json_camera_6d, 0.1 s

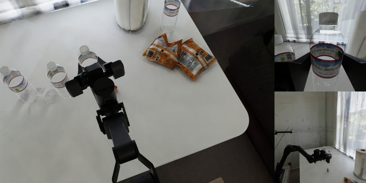R -161 -96 766, -44 -77 46, 90 -41 17, 53. Camera 815, 1 -43 -91
{"arm": {"position": [-0.161, -0.096, 0.766], "rotation": [-0.051, -0.485, -0.873, 0.896, -0.408, 0.175], "gripper": 0.053}}

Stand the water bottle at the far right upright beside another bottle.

{"arm": {"position": [-0.161, -0.092, 0.774], "rotation": [-0.052, -0.488, -0.872, 0.894, -0.412, 0.178], "gripper": 0.013}}
